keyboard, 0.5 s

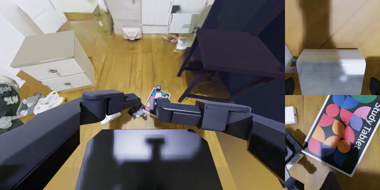R 91 553 255, -1 90 43, 100 1 1, 0. L -48 740 262, 0 100 0, -70 0 -72, 86. Base. Camera 761, 0 86 50, 100 0 0

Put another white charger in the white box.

L> a1 f2 s1 x40
